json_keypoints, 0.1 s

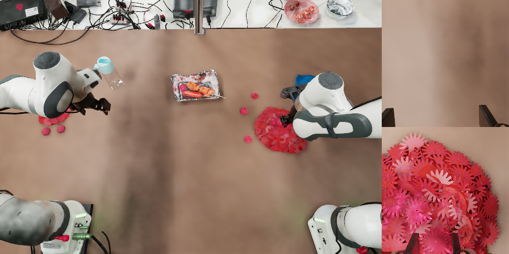R 402 -391 80, 0 -1 -100, 24 -97 1, 36. L 400 416 181, 0 0 -100, 1 -100 0, 87. Camera -2 4 1070, 36 3 -93, 2 -100 -2
{"right": {"points": [401.5, -390.6, 200.0, 395.0, -364.1, 79.9, 408.4, -418.4, 80.2]}, "left": {"points": [399.7, 415.6, 301.4, 400.6, 362.3, 181.2, 399.1, 469.6, 181.5]}}

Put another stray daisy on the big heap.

{"right": {"points": [404.9, -393.8, 187.8, 402.0, -383.4, 67.9, 407.3, -403.2, 67.8]}, "left": {"points": [399.8, 415.5, 301.5, 400.8, 361.9, 181.3, 399.3, 469.8, 181.7]}}
